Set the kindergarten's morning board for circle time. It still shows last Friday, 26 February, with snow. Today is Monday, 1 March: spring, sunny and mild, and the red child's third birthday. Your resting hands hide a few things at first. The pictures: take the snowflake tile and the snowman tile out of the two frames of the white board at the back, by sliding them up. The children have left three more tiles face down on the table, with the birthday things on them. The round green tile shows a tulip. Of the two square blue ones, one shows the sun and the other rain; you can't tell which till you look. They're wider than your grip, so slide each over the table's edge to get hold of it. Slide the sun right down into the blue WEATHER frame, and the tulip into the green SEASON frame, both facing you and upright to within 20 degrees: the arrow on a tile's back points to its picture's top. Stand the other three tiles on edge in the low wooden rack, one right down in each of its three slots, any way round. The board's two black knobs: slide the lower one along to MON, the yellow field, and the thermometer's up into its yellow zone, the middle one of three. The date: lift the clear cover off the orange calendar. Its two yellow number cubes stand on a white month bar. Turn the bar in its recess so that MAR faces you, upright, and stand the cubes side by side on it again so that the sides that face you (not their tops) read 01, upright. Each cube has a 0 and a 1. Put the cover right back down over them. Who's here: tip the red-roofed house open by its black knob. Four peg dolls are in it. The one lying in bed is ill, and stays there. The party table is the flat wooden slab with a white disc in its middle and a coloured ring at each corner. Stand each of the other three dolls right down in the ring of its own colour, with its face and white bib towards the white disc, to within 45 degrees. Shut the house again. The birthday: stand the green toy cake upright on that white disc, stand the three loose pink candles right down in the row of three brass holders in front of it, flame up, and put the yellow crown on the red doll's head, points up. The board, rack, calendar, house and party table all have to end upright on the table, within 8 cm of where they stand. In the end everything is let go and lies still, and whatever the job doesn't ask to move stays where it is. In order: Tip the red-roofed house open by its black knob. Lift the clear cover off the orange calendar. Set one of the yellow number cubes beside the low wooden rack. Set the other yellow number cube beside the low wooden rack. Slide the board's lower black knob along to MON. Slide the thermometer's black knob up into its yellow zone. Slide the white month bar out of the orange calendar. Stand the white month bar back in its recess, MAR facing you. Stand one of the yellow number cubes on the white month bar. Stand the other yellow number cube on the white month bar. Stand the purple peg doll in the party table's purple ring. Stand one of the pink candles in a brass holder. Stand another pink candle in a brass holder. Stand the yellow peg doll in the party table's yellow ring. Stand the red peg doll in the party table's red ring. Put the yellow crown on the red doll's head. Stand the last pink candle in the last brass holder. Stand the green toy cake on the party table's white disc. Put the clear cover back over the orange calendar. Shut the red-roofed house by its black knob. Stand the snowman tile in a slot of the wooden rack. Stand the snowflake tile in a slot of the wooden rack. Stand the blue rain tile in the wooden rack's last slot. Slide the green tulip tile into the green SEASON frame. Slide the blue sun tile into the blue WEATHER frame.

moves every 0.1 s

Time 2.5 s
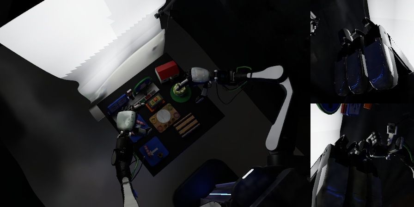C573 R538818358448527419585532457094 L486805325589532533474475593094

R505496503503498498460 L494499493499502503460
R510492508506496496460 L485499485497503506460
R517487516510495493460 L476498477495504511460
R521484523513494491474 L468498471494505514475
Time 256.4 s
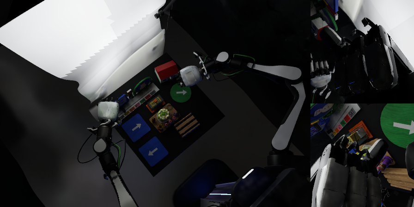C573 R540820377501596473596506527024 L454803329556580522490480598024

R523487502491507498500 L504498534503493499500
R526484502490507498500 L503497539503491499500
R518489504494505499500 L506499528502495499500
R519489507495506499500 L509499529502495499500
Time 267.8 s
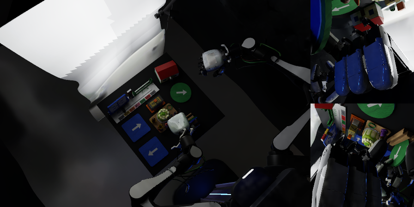C573 R566806379496579439600500494024 L538821322564561547440500580006

hold
hold
hold
L500500500500501499520
L500500500500501499520
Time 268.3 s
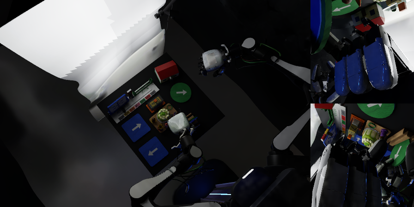C573 R566806379496579439600500494024 L539821322565560547441501581009

L500500500500500500514
L499501500500499500509
L499500500500500500507
L499500500499500500505
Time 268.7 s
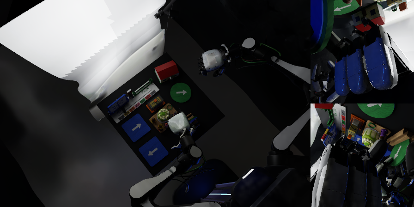C573 R566806379496579439600500494024 L539821322565560547441501581017

hold
hold
L498494500
L497489499500499501500
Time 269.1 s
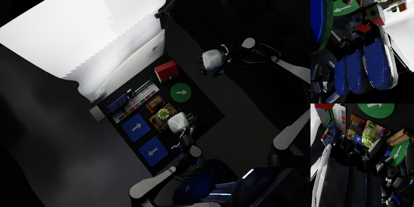C573 R566806379496579439600500494024 L538820322565561546441501581017

L495479502
L495472503
L485474511501500502511
L475480518501499504511
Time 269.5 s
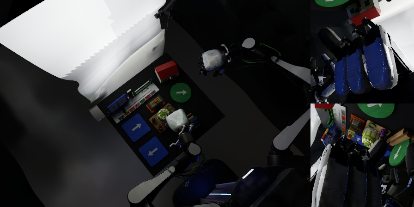C573 R566806379496579439600500494024 L535812325563562546442500581020

L470486520500498504509
L466489521499498504507
L465491520498498504505
L465492521498498504500
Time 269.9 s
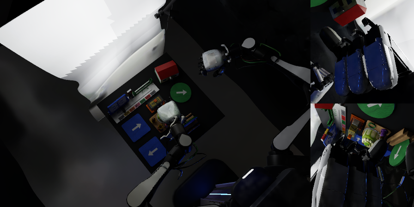C573 R566806379496579439600500494024 L523808332558568545441498580024

L476494515499498502500
L477496515498498501500
L473497517497500502500
L468496520497499502500
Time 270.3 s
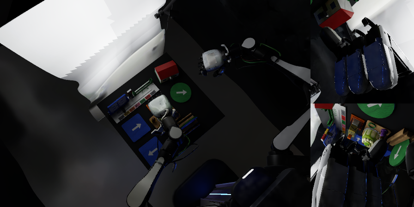C573 R566806379496579439600500494024 L512807338555572543440498580024

L466497519498499501500
L467498518498499501500
L465499517497499501500
L476498512
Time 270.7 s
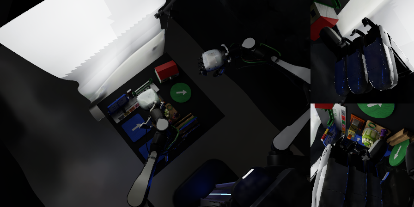C573 R566806379496579439600500494024 L499807344553575541439500579024

L476499512499499500500
L472500512498500501500
L466500514498499500500
L475499510
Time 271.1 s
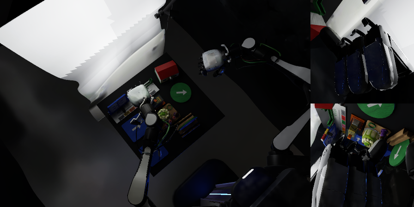C573 R566806379496579439600500494024 L488807348551576539438501579024

L475500510500498500500
L472502511499500501500
L466502512
L475500509500498500500
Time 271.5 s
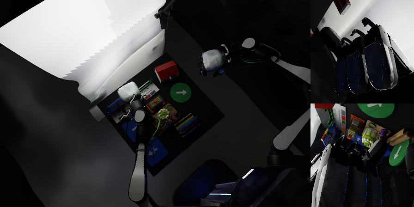C573 R566806379496579439600500494024 L476808351550578538438502578024

L476502507500498500500
L477504507499500501500
L477504508
L479503506500499501500
